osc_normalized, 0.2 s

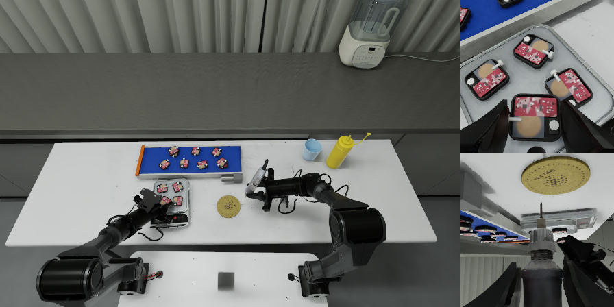R 263 -90 129, 16 84 -52, -98 18 0, 33. L 241 230 69, 67 -30 -68, -49 -86 -10, 40. Camera -133 -25 933, 57 1 -82, 1 -100 0

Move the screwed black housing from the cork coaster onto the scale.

[0.000, 0.000, 0.000, 0.000, 0.000, 0.000, 0.84, -0.003, 0.031, -0.038, 0.010, 0.003, 0.035, 0.84]
